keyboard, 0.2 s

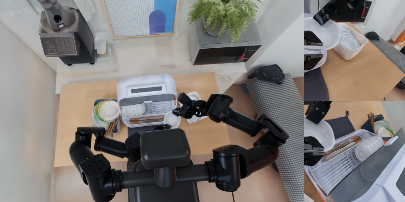R 124 1089 297, -65 75 9, 36 21 91, 4. L 85 1111 209, 62 62 49, -18 71 -68, 17. Camera 1294, -1 95 32, 100 2 0

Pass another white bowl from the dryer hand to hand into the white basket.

R> d16 f3 w7 i1 q3 j1 x4 L> a28 r16 s6 z8
